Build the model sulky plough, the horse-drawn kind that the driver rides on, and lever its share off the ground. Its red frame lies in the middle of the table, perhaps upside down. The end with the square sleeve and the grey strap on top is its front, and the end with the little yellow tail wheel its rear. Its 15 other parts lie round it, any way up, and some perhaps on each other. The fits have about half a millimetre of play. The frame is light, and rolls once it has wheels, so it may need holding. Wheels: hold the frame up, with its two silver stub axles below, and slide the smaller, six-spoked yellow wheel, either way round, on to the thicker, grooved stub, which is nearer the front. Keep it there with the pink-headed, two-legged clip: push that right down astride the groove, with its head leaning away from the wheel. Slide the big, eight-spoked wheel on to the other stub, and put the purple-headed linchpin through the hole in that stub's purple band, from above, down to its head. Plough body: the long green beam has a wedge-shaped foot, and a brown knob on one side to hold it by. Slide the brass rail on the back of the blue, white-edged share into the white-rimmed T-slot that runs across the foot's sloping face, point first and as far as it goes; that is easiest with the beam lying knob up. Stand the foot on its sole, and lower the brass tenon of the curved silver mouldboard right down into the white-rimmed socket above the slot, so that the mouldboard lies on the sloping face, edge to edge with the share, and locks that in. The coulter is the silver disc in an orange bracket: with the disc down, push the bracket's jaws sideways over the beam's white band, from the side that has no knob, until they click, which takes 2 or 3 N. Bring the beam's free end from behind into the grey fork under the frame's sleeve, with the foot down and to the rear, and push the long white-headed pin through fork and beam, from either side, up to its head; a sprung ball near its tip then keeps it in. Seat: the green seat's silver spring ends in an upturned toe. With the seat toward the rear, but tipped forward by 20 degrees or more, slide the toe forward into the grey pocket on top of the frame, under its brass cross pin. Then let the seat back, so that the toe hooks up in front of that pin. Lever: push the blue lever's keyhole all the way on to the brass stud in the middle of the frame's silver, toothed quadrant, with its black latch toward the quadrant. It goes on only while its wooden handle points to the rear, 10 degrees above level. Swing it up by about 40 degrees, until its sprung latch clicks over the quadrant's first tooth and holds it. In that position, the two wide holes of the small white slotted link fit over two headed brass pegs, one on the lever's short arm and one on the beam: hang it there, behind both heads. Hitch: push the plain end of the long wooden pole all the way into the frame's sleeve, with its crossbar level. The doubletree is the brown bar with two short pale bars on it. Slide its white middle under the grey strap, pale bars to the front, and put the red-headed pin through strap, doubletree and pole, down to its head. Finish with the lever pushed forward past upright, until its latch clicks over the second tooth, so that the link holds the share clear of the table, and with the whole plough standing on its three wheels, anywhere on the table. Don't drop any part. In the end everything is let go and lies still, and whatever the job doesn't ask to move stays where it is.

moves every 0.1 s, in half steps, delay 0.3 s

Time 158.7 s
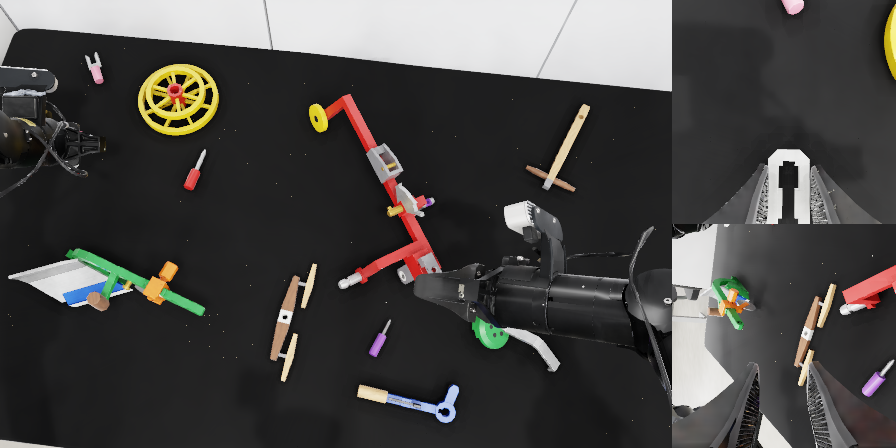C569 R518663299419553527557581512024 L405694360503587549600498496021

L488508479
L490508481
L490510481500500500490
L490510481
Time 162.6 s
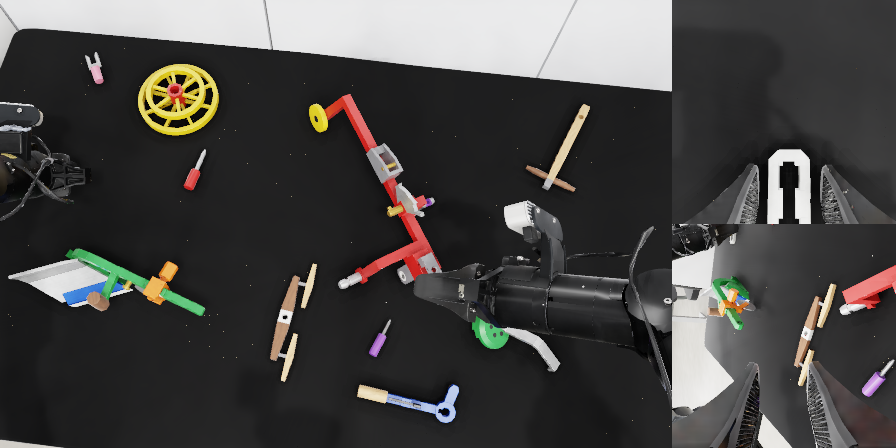C569 R518663299419553527557581512024 L399701353503586551600499496032

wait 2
L499488494
L499478488
L500458478
L501444470
L502458474
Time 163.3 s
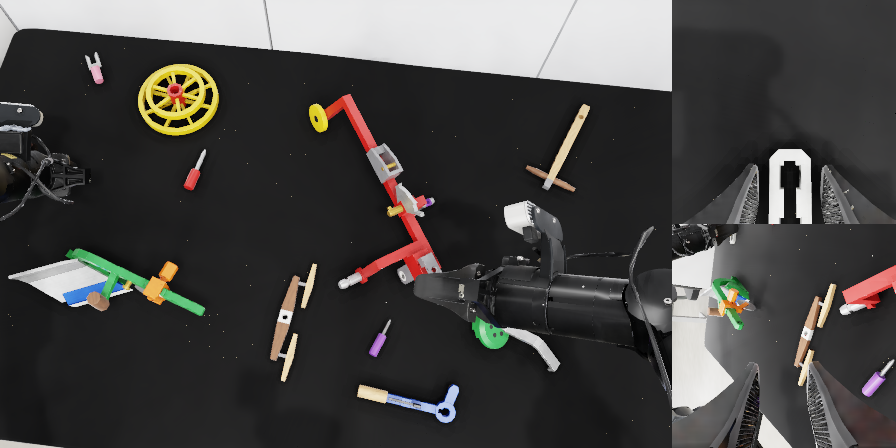C569 R518663299419553527557581512024 L399701353503586551600500495032

L500480480496498496500
L501498486496496496500
L501502490496496496500
L501502492
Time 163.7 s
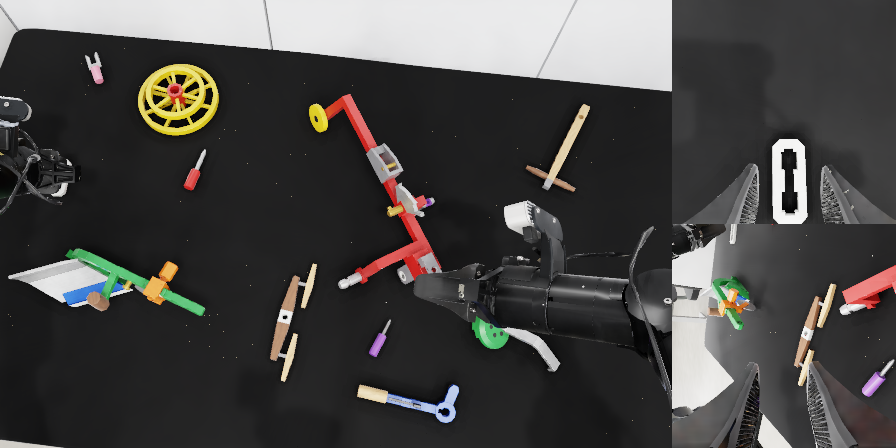C569 R518663299419553527557581512024 L399692350502585553600502493032

L501500492
L501500494
L502500496
hold
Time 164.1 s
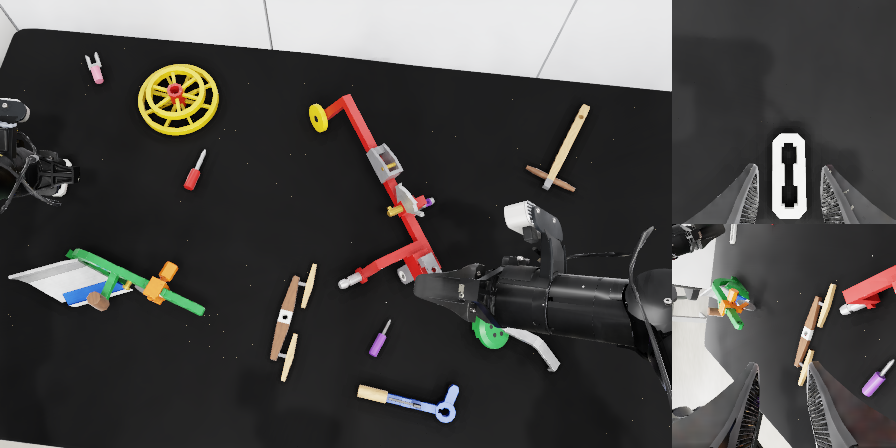C569 R518663299419553527557581512024 L399692349502586552600501495032

hold
hold
hold
R498488524505496487524 L522502520500496502540
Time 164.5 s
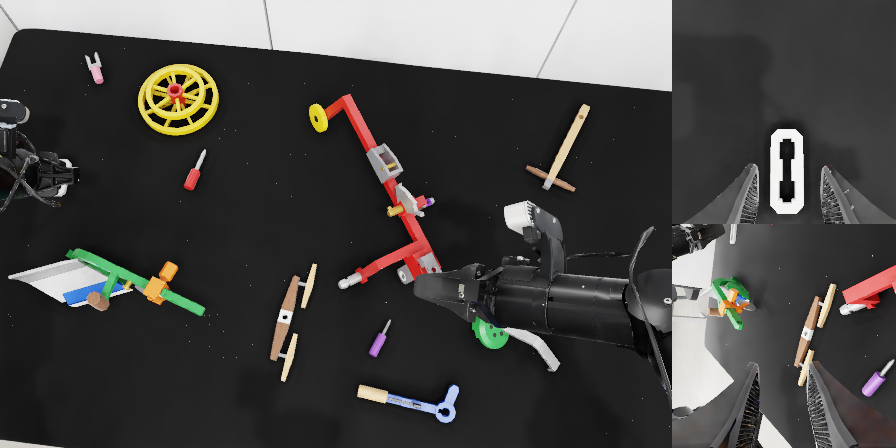C569 R518663299419553527557581512024 L399692349503586551600500495032

R495476551510490475524 L544504538501490506540
R494478547508492477511 L542504540501490506540
R495486551508492473500 L551500549505490506534
R493488557509490471500 L558498557509490505521
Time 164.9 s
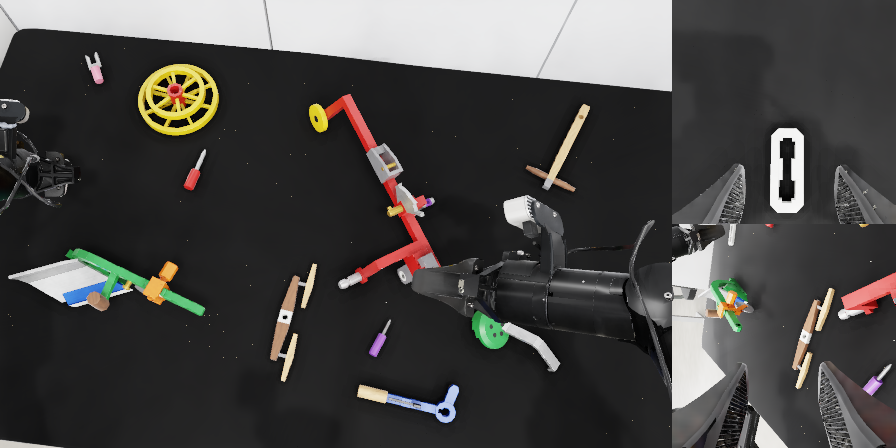C569 R519662300420554527558580513036 L399692349502586551600500497047

R494490547508490475500 L545496548508490503507
R492498547508490475500 L555494547512492503500
R491504553509488471500 L561490553516492502500
R492506545508490475500 L548490546514494501500
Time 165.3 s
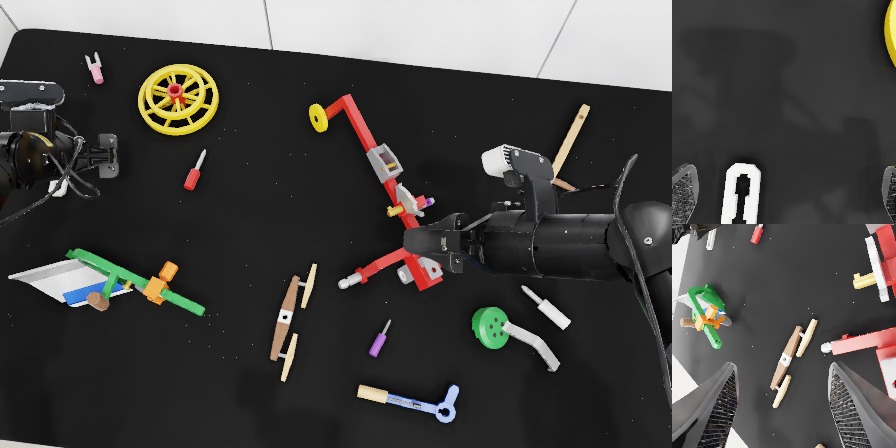C569 R518658311428564527570568523047 L408693356494586551600504504099

R495516549510490473500 L559486549518496500500
R493526557511488471500 L567484552520496500500
R492522547508490477500 L556484545518496498500
R493532549508490475500 L564482542518498496500
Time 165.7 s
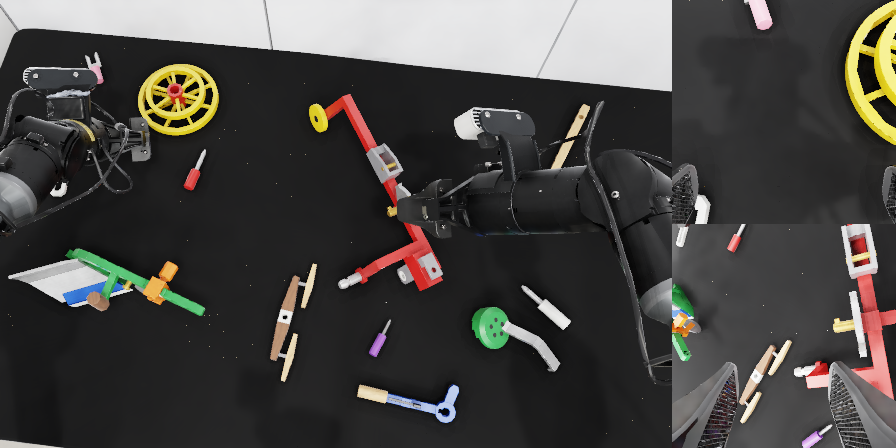C569 R517658320437573526577556531047 L416693361490583555599506509099

R493536549510492475500 L564482540518500496500
R493536549510492477500 L562484538518500494500
R494534543510492479500 L557486533516502495500
R494526539510494483500 L549488528514502495500
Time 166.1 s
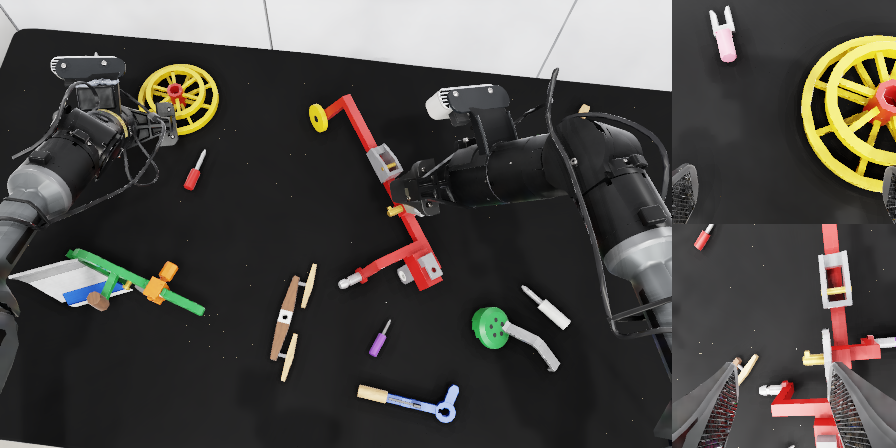C569 R516663327444579525581545538047 L423691366488579560599506512099

R493520533509496487500 L542488524514502495500
R492516527509498489500 L536490521512502495500
R494510525507498491500 L532490519510504497500
R494508523507498493500 L530492517508504497500
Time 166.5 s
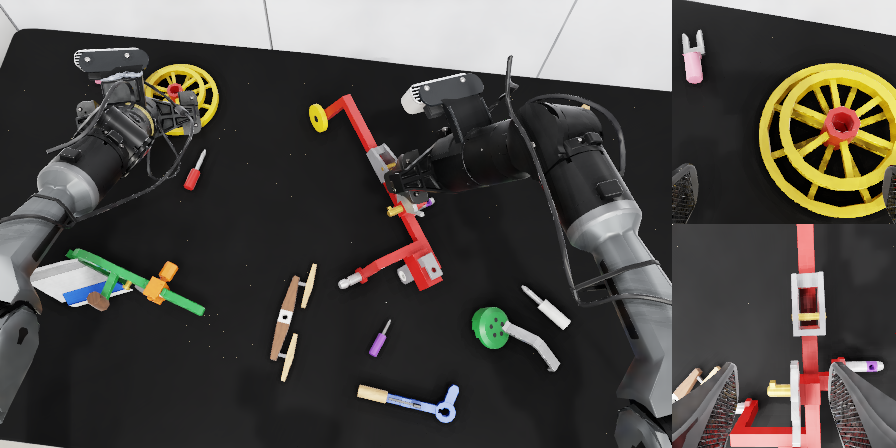C569 R516670335454585525584532544047 L431689370488575565599503514099

R494506521508498495500 L530492517508504497500
R494506517506500495500 L530492517508504497500
R494506519508498495500 L530494515508504497500
R494502517508498495500 L525494514506504497500
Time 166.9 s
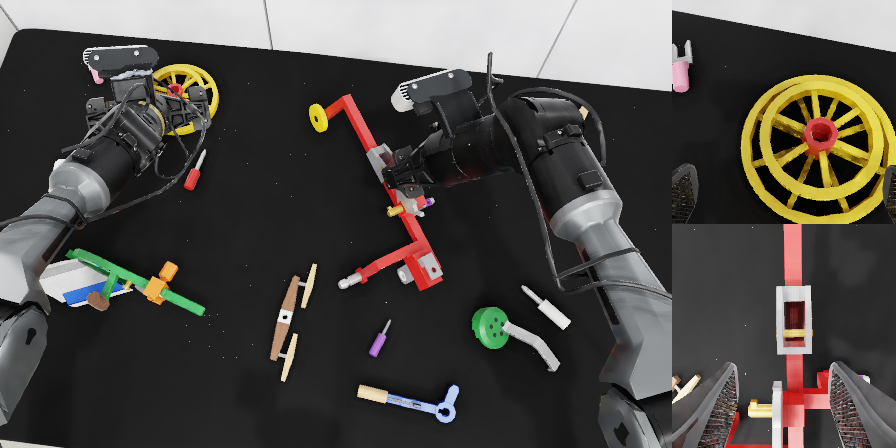C569 R516673338458587526584527547047 L434688372488573568599502515099

R493498513506500497500 L521496512506504497500
R493494509506500499500 L517496512504504498500
R493494507 L515496511
R495494507 L515496511
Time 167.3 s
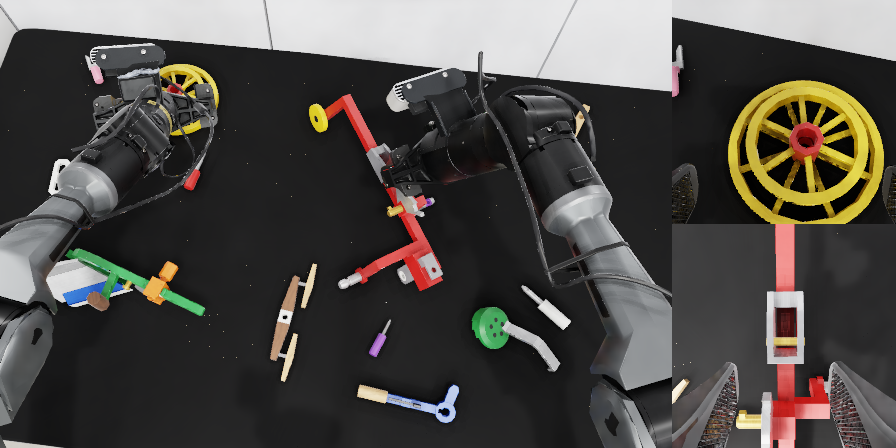C569 R516675339460588526584525548047 L436688373488571569599501515099

R495494507 L515498509
R494494505 L515500507
R496496502 L511500505
R498496502 L506500501
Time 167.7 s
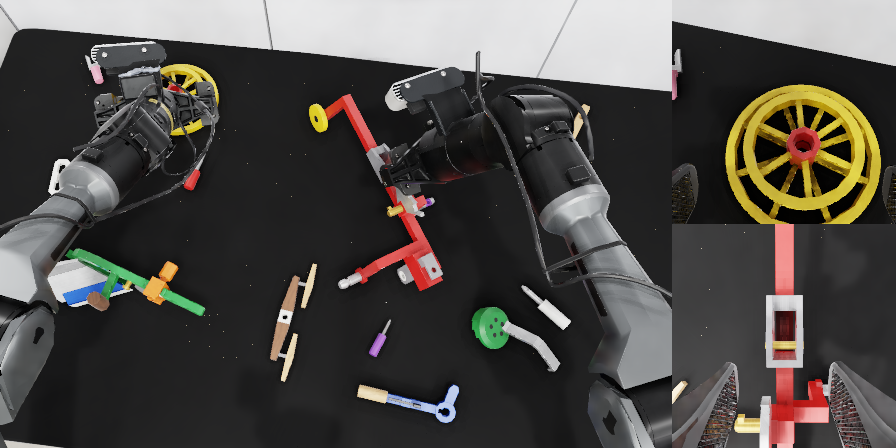C569 R515675340460588527584524548047 L436687373489571570599501515099

hold
hold
hold
R494516505 L499512510500510500500
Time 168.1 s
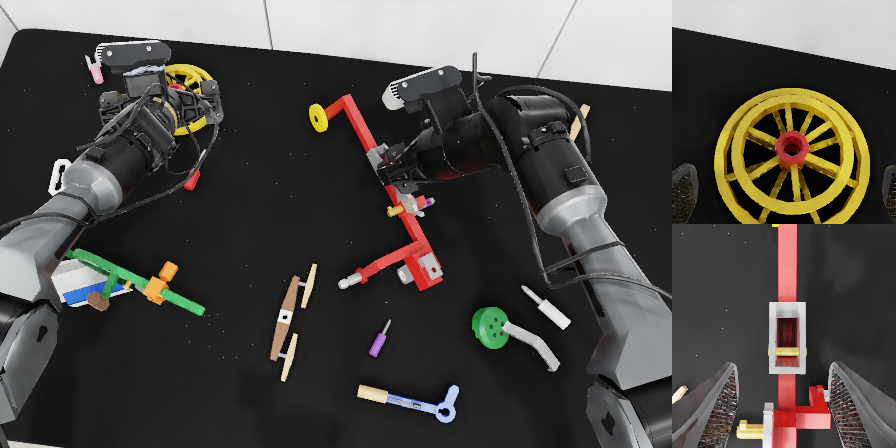C569 R515675340460587528584523549047 L438687374490570570599500514099

R489530509 L498524518500520500500
R487538509 L498530520500524500500
R490536503 L491520515500516500500
R492536501 L491516515500512502500
R490532501 L493516515500508502500
R490532501 L496516516500508500500
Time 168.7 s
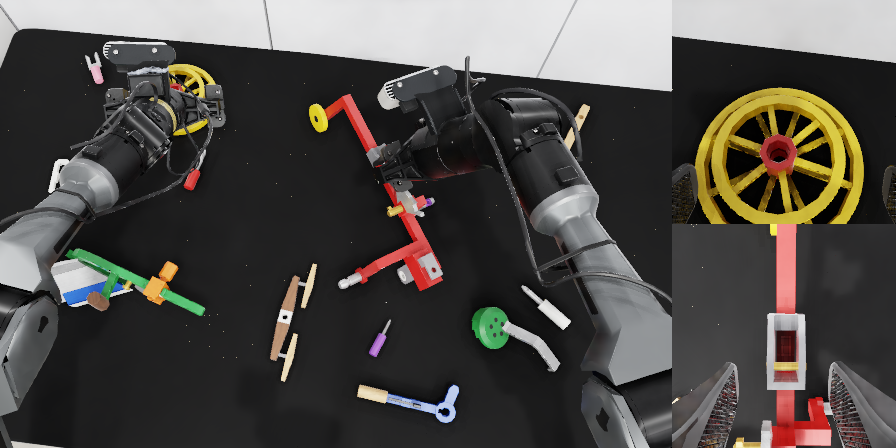C569 R513676342460587530584522549047 L440690376497570571600500504099

R492530501 L495514514500508500500
R492528501 L493510515
R492528501 L493510515
R492526501 L493510515
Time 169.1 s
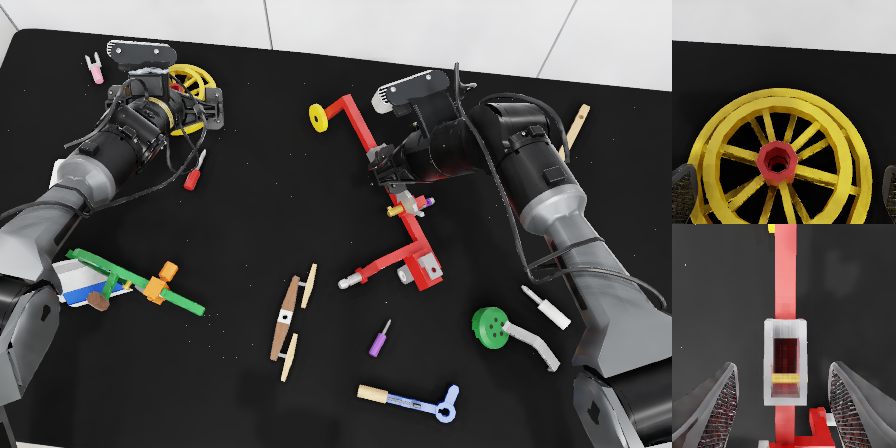C569 R512680343460587530585522548047 L439694378502571570600500497099

R492522501 L495508511
R496516498 L493504507
R496512496 L492500505
R498510498 L492498505
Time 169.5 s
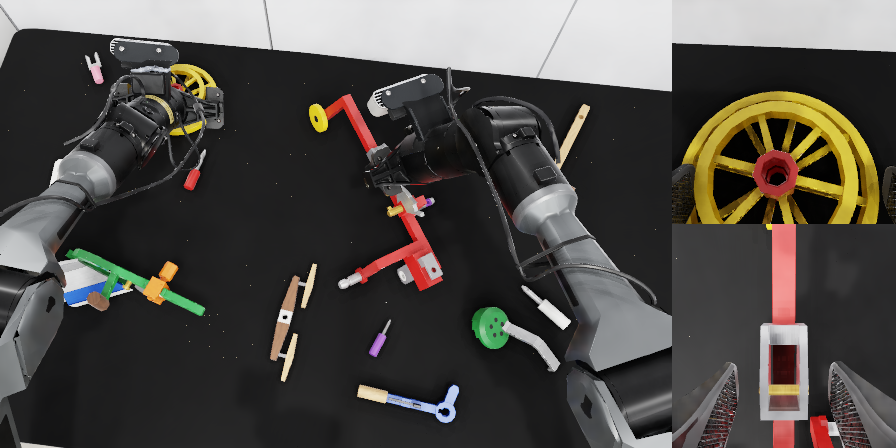C569 R511683344460587530585522548047 L439696380503571570600501495099

R498510496 L492498505
R498510496 L494498503
R498510496 L494500503
R498508496
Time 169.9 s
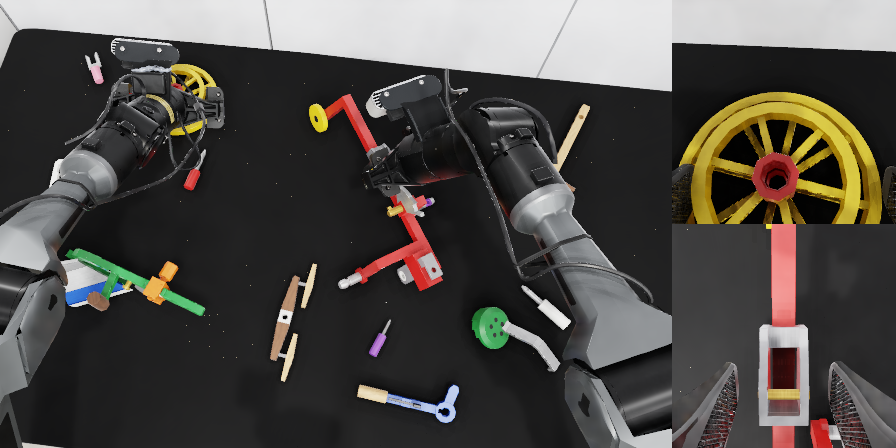C569 R511684344460587529585522548047 L439696381503571570600500495099

R498506496
hold
hold
hold
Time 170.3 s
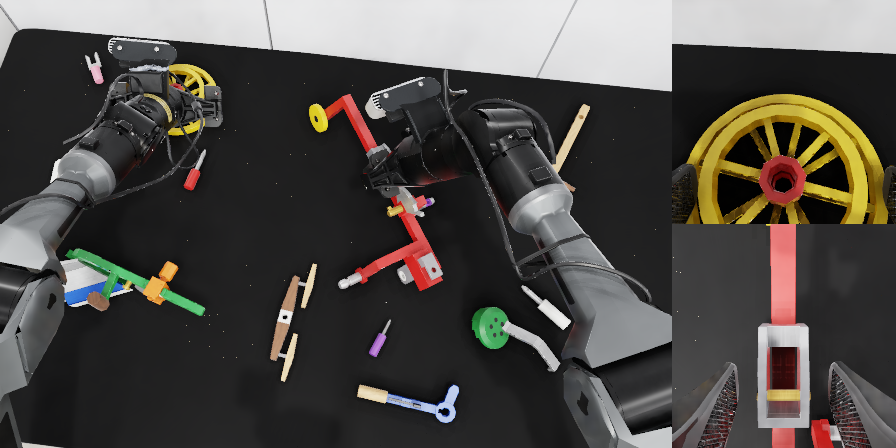C569 R511685344460587529585523548047 L439696381503571571600500495099

hold
R500500500500500500460 L500500500500500500460
R502500500500500500460 L500500500500498500460
R502500500500500500468 L500500500500500500460
R502500500502500500478 L500500500500500500460
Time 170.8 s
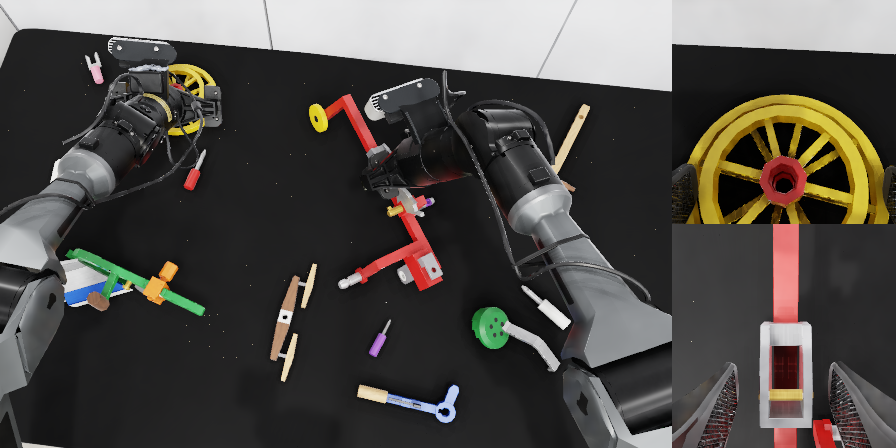C569 R510685343460587528585523548040 L439696381503571571600500495092

R502500502502500500478 L500500498500500500460
R502500502502500500478 L502500500500500500460
hold
hold
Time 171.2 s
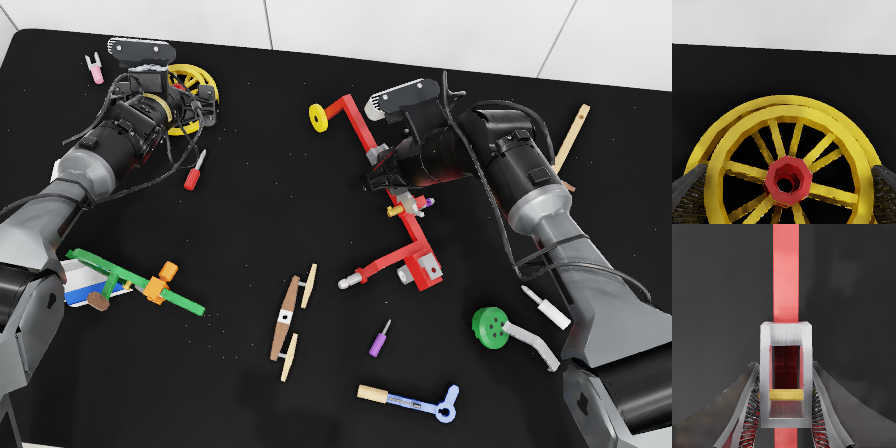C569 R510685343460587528585523548023 L439696381503571571600500496083

hold
hold
R500494500 L498480498
R500488500 L498462498
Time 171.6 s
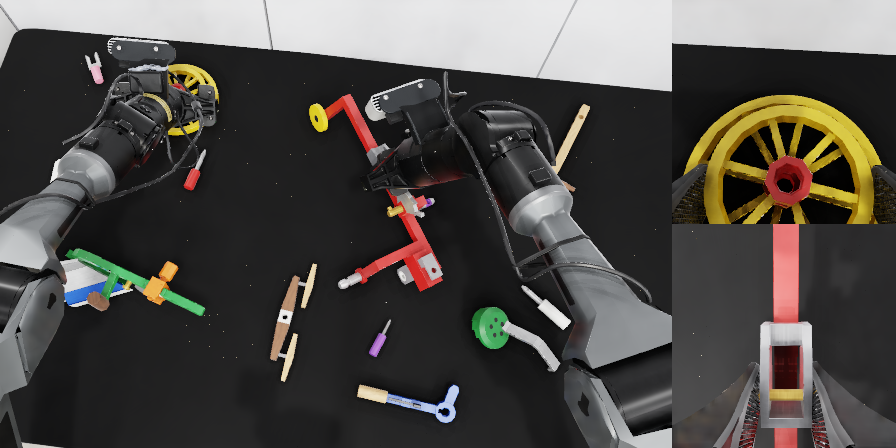C569 R510685343460587529585523548023 L439696381503571571600500496083

R500482500 L514456483499498492490
R500478500 L529454467500496482490
R500472500 L541464448499492470490
R500468500 L554480431496490462490
R500468500 L545490446497492468490
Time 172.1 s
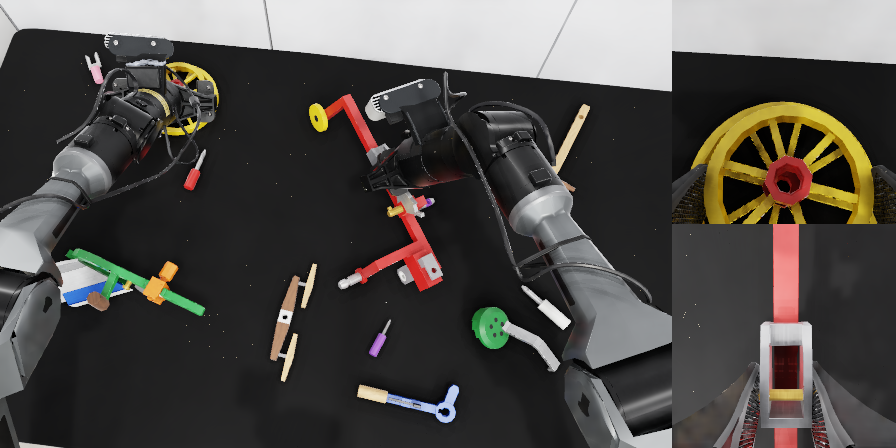C569 R510685343460587529585523548023 L439694381504571571600499496083

R498464502 L543488444499490466490
R498458502 L544486436499488464490
R498460502 L535486446499490470490
R506462501500506502490 L533486443499488468490
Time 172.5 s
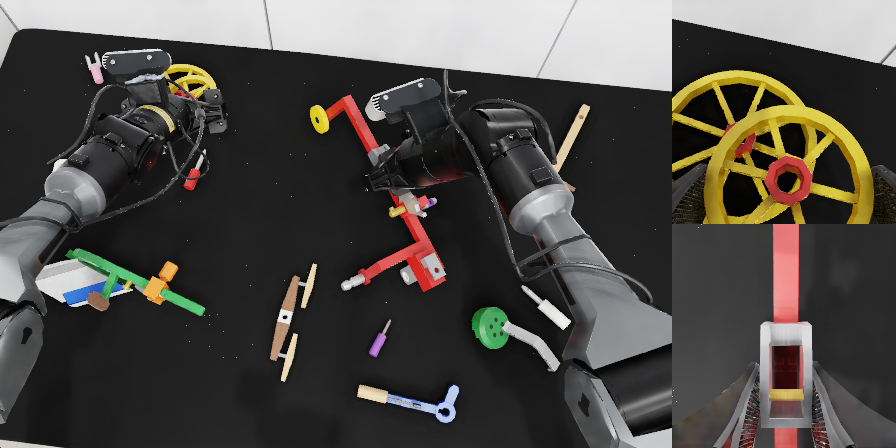C569 R511684343461588528584522549023 L446689372512570570598481501083

R514460499498508502490 L532486433497484464490
R514460501500508504490 L525488445497488470490
R522458500500512504490 L531488443497486468490
R532454499501514506490 L536488436499486466490
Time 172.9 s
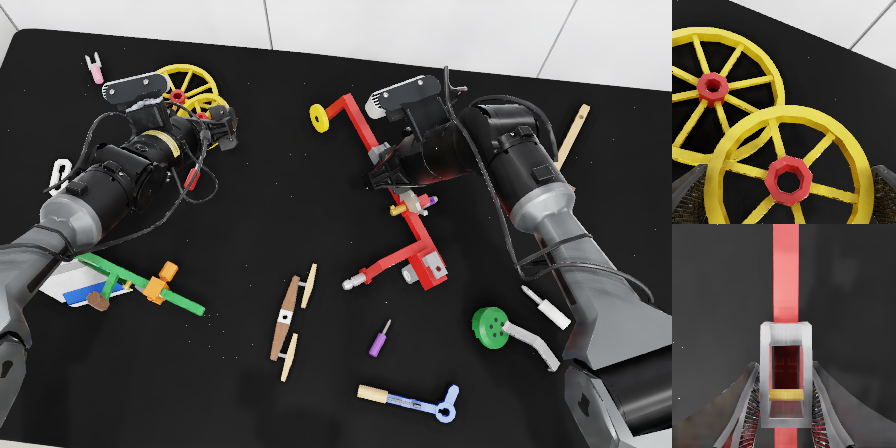C569 R511683343461588527584522549023 L451687362519568571593465508083

R528458499501514506490 L531492449499488472490
R528462497501514506490 L546492457500492474490
R524464496499514506490 L561492460500494474490
R524462496499514506490 L576490455499496472490
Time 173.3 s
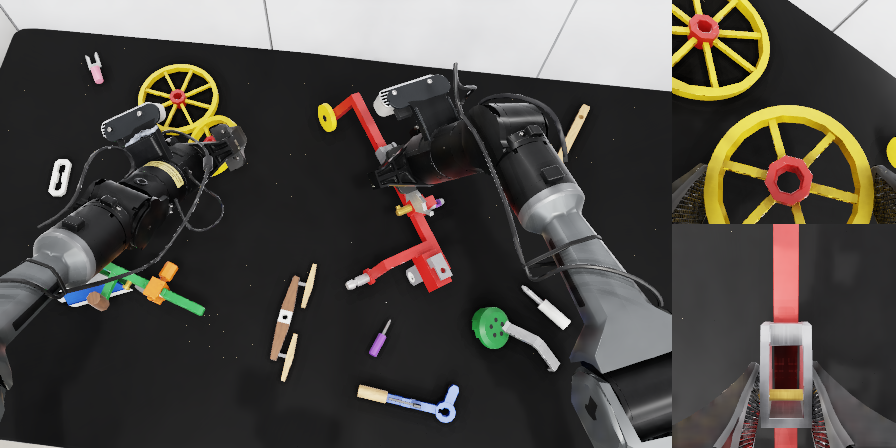C569 R514682342462588527586523546023 L456686353525566571585450516083

R518462500501512506490 L553492467500498480490
R520462498501512508490 L551492463500496480490
R522464496501512508490 L554492457498496476490
R526464494501514508490 L563492448497494472490
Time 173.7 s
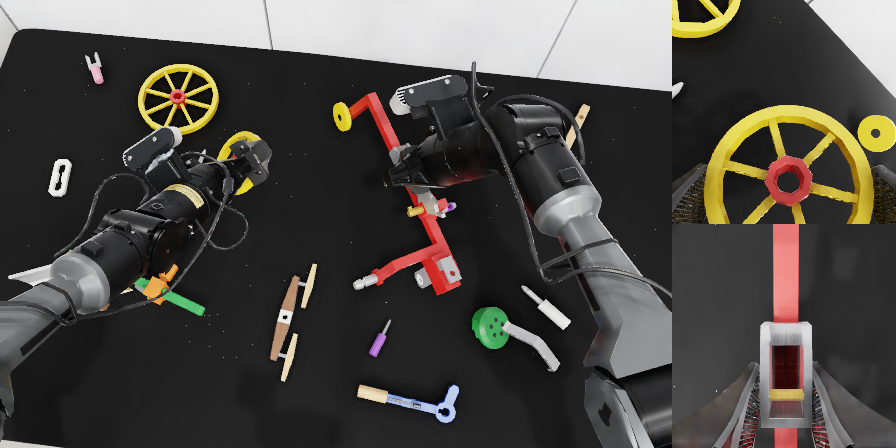C569 R517681342463588528588524542023 L466685346533562571575437520083

R526462496501516508490 L565494440495492468490
R526460498501516508490 L562494436495492466490
R524460500501516508490 L555494441493490469490
R518464500501516508490 L548494437493488469490
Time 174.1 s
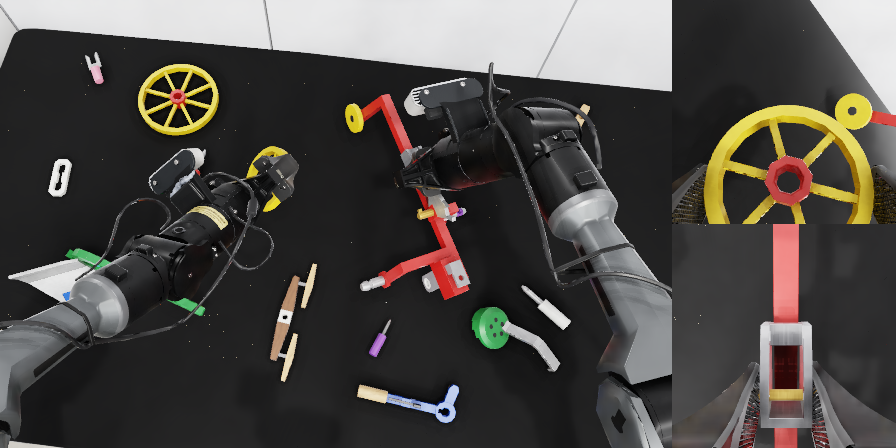C569 R520681340463589528589525538023 L474685341538559572568430522083

R512468501501516508490 L546494431491488469490
R506470501501516508490 L536496436491488471490
R502472504503516508490 L528496437491488473490
R500470504503514508490 L519498442494488476490
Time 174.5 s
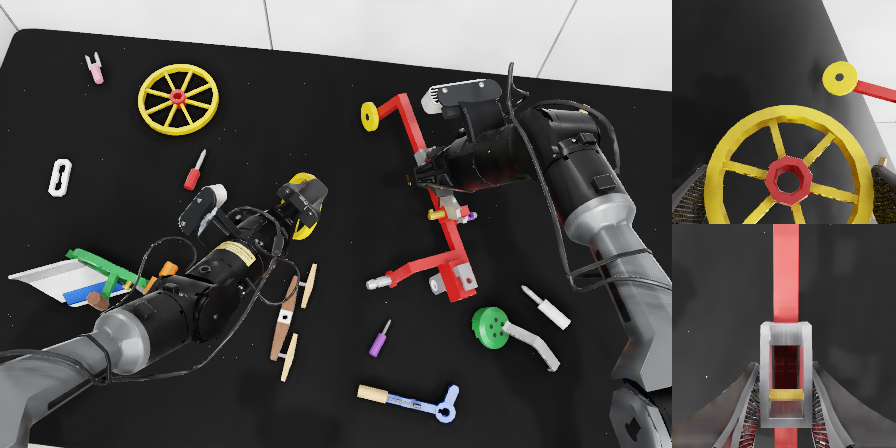C569 R524679339463589528591527532023 L486684330545554572552419528083

R498470504503514508490 L513498449494488480490
R498470504503512506490 L510500457494490482490
R499470506503510506490 L507498465495492486490
R499472506503510506490 L503500472495494490490
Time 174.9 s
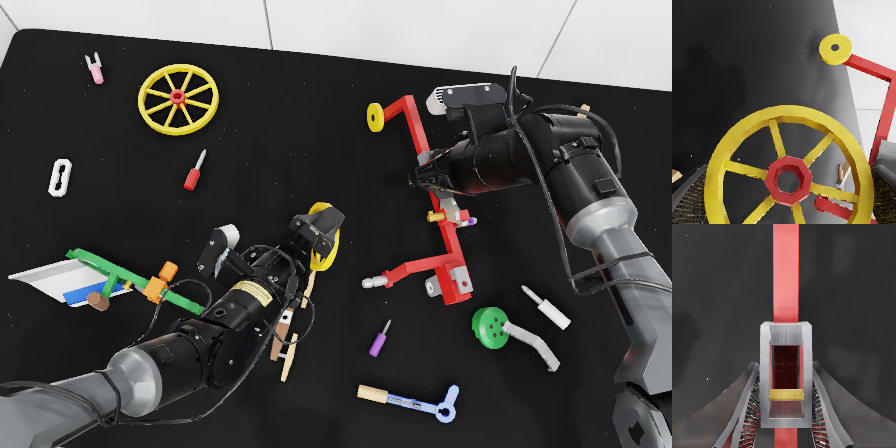C569 R525680339464589529592529527023 L491684320548550572537414535083

R497472506505510506490 L502500476497494492490
R496474504505510506490 L500502478497494494490
R494474505503510506490 L498502478497494494490
R494472503503510506490 L498502478497496494490
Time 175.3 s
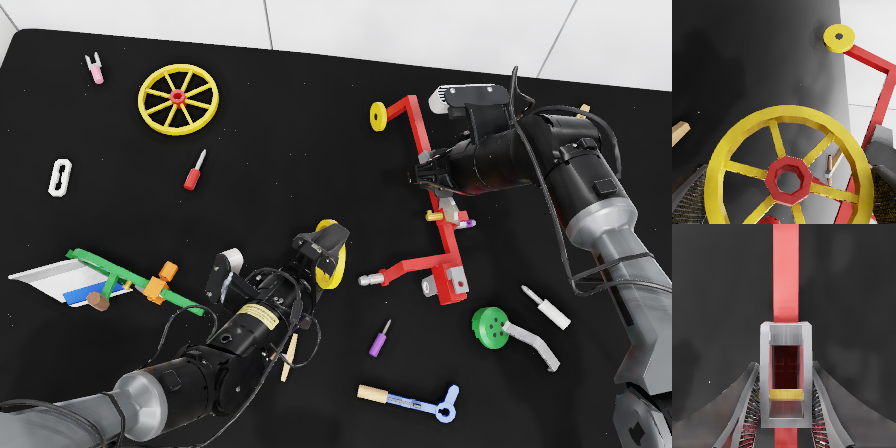C569 R525680339464588530593530523023 L493684315548548573529413539083

R492474505503514506490 L500504484
R492476505503516506490 L503504490
R492474505503512506490 L501502494
R496472504503508506490 L500504496
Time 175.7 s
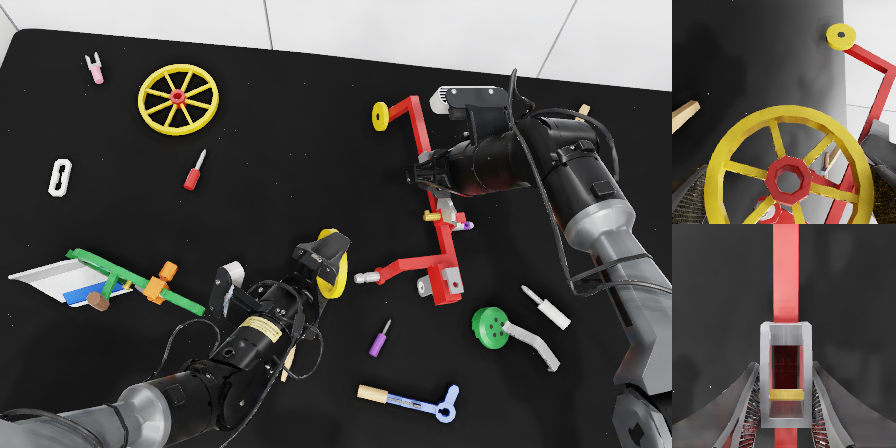C569 R525681339464588530593531520023 L494684312548548574525412541083

R498470504504506504490 L498504496
R498470504504506504490 L498504496
R498470504504504504490 L498504496
R498474504504504504490 L498504496
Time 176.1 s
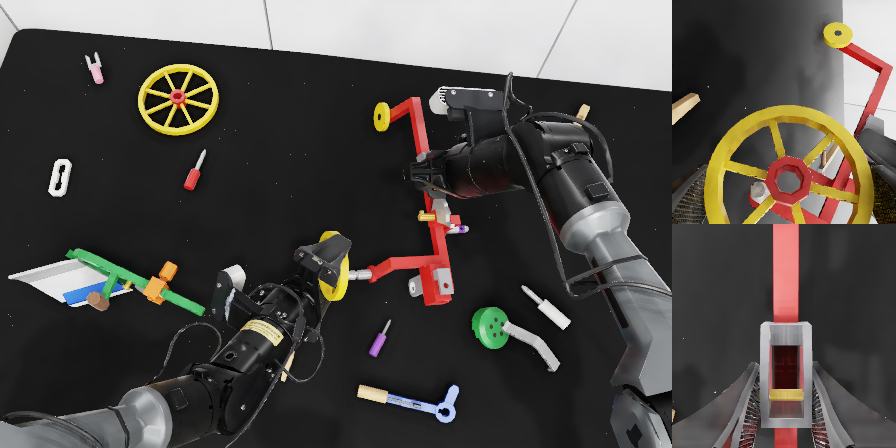C569 R524682339465588531593532515023 L495684311548547574524412541083

R498480504 L498504496
R498486504 L498506498
R498492502 L498506498
R498496500 L498504498
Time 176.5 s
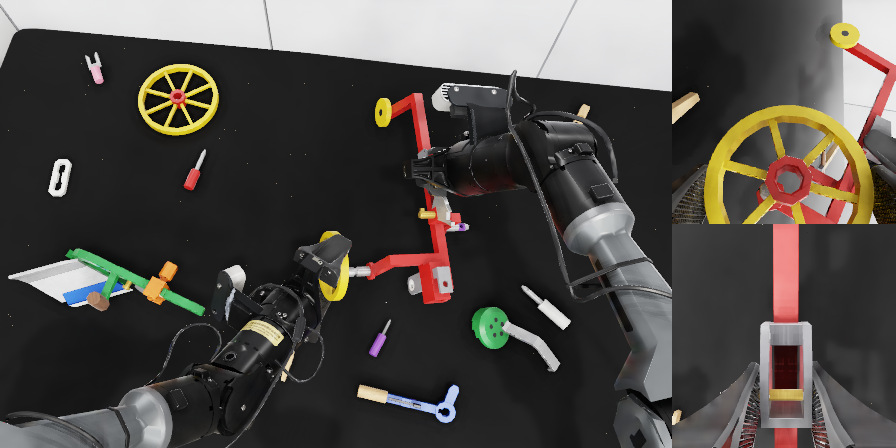C569 R524679339464588532593533514023 L495684311548547574523412541083

hold
hold
hold
hold
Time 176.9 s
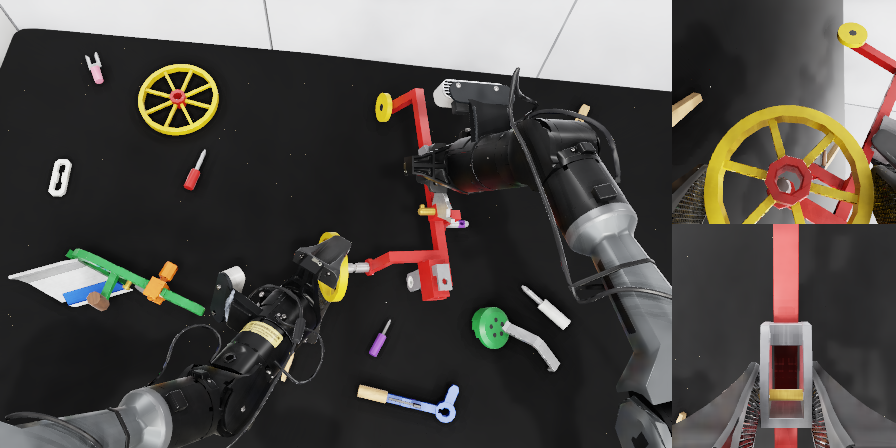C569 R524678340464587534593533514023 L494684311548547574524412541083

L504504500
L508508499500504500490
L508506499
L506502499
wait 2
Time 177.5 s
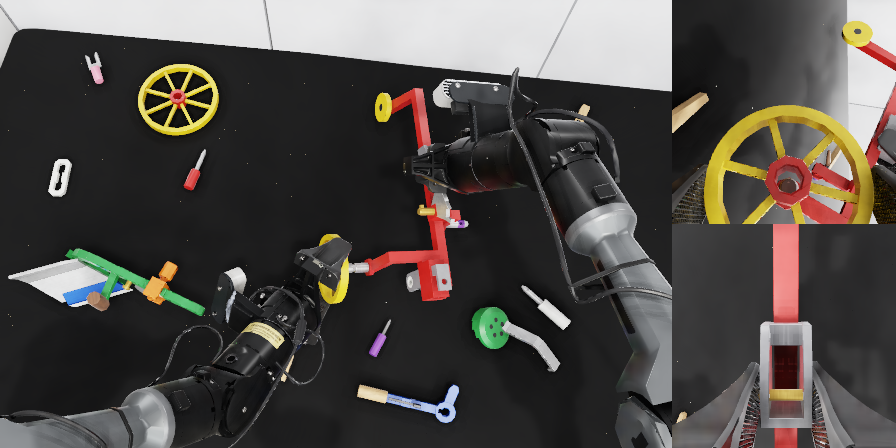C569 R524678340464587534593533514023 L494685311548548574524412541083

hold
hold
hold
hold
